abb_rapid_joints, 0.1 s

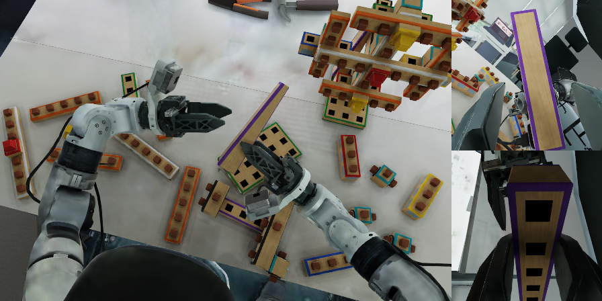R joints -53 -59 72 -3 -52 6 -53, 302 -16 200, 34 87 37, -61 -9 79, 31. L joints -54 38 -9 21 -72 57 -57, 330 33 220, 13 -98 18, -73 3 68, 55. Camera 90 -33 687, 37 9 -92, 24 -97 0
T_ROB_R: MoveAbsJ [-53.3,-58.7,72.1,-3.0,-52.2,6.1,-52.7], vmax, fine, tool0;
T_ROB_R: g_MoveTo 31.2;
T_ROB_L: MoveAbsJ [-53.6,38.4,-9.1,20.7,-72.1,57.4,-57.2], vmax, fine, tool0;
T_ROB_L: g_MoveTo 55.3;

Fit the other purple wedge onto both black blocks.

T_ROB_R: MoveAbsJ [-56.0,-58.6,72.1,-0.9,-59.0,11.1,-50.1], vmax, fine, tool0;
T_ROB_R: g_MoveTo 0.0;
T_ROB_L: g_MoveTo 55.4;
